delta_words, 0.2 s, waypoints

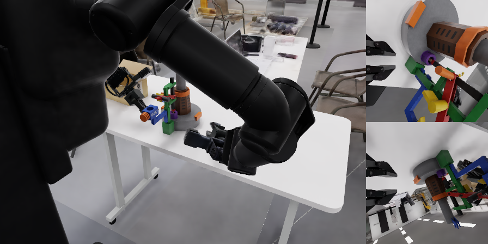R 103 548 842, -11 18 98, 36 -91 21, 26. L -145 575 994, 63 65 -42, -16 -43 -89, 20. Camera 631, 0 52 85, 100 1 0

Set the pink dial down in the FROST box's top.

R right 32 down 4 near 4 tipnear 3 cw 4 tipleft 3 open 1 L right 0 close 1
